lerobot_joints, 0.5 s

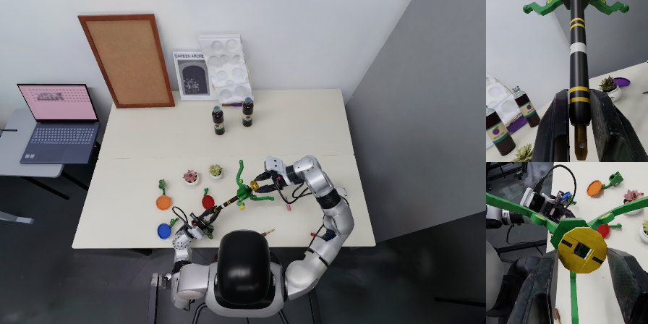R joints -90 -59 43 8 59 55 75, 279 -29 280, -16 85 -50, 97 4 -23, 37. L joints 6 19 5 4 -19 -53 -54, 232 114 139, 57 -74 35, -58 -67 -47, 15. Camera -9 14 1030, 44 1 -90, 3 -100 1
{"right_j1.pos": -90.3, "right_j2.pos": -59.3, "right_j3.pos": 42.5, "right_j4.pos": 8.3, "right_j5.pos": 59.4, "right_j6.pos": 55.3, "right_j7.pos": 74.9, "right_grip.pos": 45, "left_j1.pos": 5.6, "left_j2.pos": 18.7, "left_j3.pos": 4.8, "left_j4.pos": 4.2, "left_j5.pos": -18.8, "left_j6.pos": -52.5, "left_j7.pos": -54.0, "left_grip.pos": 18}

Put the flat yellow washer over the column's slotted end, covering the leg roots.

{"right_j1.pos": -90.7, "right_j2.pos": -58.9, "right_j3.pos": 42.3, "right_j4.pos": 7.8, "right_j5.pos": 60.9, "right_j6.pos": 57.9, "right_j7.pos": 73.1, "right_grip.pos": 0, "left_j1.pos": 5.6, "left_j2.pos": 18.7, "left_j3.pos": 4.8, "left_j4.pos": 4.2, "left_j5.pos": -18.8, "left_j6.pos": -52.5, "left_j7.pos": -54.0, "left_grip.pos": 0}
